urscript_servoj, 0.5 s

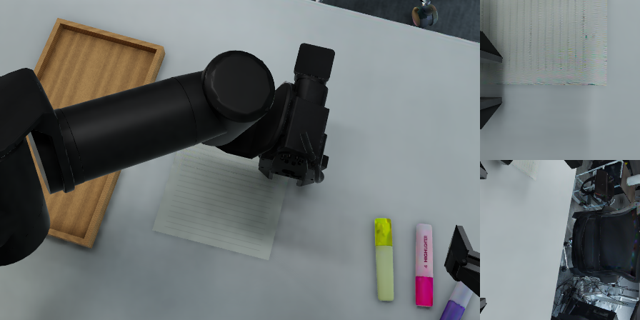R joints 22 -10 -9 -161 -20 80 0, 353 -213 212, 79 16 -59, 19 -98 -2, 107. L joints -59 19 -83 -69 137 38 71, 423 28 22, 0 0 -100, -4 -100 0, 37. Camera 171 44 834, 30 7 -95, 21 -98 0
servoj([0.3854, -0.1711, -0.1493, -2.8063, -0.3496, 1.3970, -0.0069]) # right
rq_move(0) # right
servoj([-1.0353, 0.3236, -1.4476, -1.2094, 2.3942, 0.6564, 1.2388]) # left
rq_move(168) # left

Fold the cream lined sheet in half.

servoj([-1.0255, 0.3035, -1.4615, -1.1636, 2.3683, 0.6637, 1.1994]) # left
